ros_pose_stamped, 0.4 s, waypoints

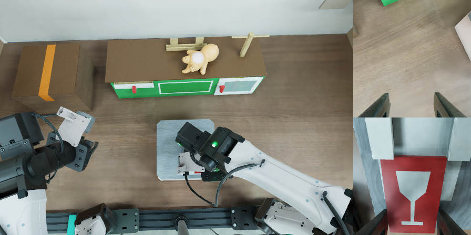R 155 -86 123, 0 -11 -99, 100 0 0, 40. L 212 261 231, 46 -20 -87, -40 -92 0, 39. Camera 68 28 791, 35 -1 -94, -3 -100 0
right_pose: {position: {x: 0.1554, y: -0.0857, z: 0.1233}, orientation: {x: 0.705, y: 0.707, z: -0.040, w: 0.039}}
right_gripper: {position: 0.0397}
left_pose: {position: {x: 0.2124, y: 0.2614, z: 0.2308}, orientation: {x: 0.946, y: -0.196, z: 0.253, w: 0.053}}
left_gripper: {position: 0.0391}

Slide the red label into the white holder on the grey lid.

right_pose: {position: {x: 0.1598, y: -0.0776, z: 0.1231}, orientation: {x: 0.705, y: 0.707, z: -0.039, w: 0.036}}
right_gripper: {position: 0.0370}
left_pose: {position: {x: 0.2124, y: 0.2612, z: 0.2309}, orientation: {x: 0.946, y: -0.196, z: 0.253, w: 0.054}}
left_gripper: {position: 0.0402}
